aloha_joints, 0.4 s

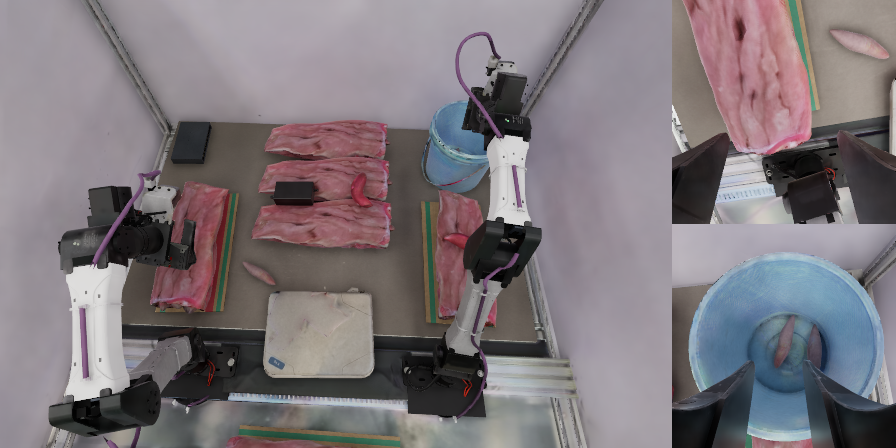R joints -8 123 131 -39 -1 -1, 587 -380 258, 83 -8 -55, -10 -99 0, 40. L joints 12 58 73 -76 11 19, 192 327 231, 49 -8 -87, -16 -99 0, 91. Camera -110 -48 968, 47 2 -88, 4 -100 0
[0.212, 1.020, 1.279, -1.333, 0.185, 0.329, 0.99, -0.133, 2.154, 2.281, -0.685, -0.019, -0.023, 0.44]

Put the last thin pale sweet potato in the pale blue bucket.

[0.212, 1.020, 1.279, -1.333, 0.185, 0.329, 0.99, 0.073, 1.811, 1.769, -0.526, -0.017, -0.053, 0.44]
